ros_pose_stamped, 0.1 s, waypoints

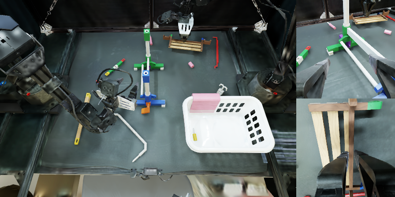R 298 -165 48, 6 -2 -100, 98 -18 6, 6. L -2 86 105, 91 -39 -13, -39 -92 4, 59. Camera -399 -5 674, 50 2 -87, 1 -100 -2
right_pose: {position: {x: 0.2983, y: -0.1648, z: 0.0485}, orientation: {x: 0.767, y: 0.641, z: 0.016, w: 0.025}}
right_gripper: {position: 0.0065}
left_pose: {position: {x: -0.0016, y: 0.0865, z: 0.1045}, orientation: {x: 0.739, y: -0.135, z: 0.644, w: 0.146}}
left_gripper: {position: 0.0592}

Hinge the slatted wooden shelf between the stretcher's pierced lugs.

right_pose: {position: {x: 0.2991, y: -0.1639, z: 0.0500}, orientation: {x: 0.770, y: 0.637, z: 0.021, w: 0.028}}
right_gripper: {position: 0.0000}
left_pose: {position: {x: -0.0015, y: 0.0872, z: 0.1051}, orientation: {x: 0.742, y: -0.136, z: 0.641, w: 0.144}}
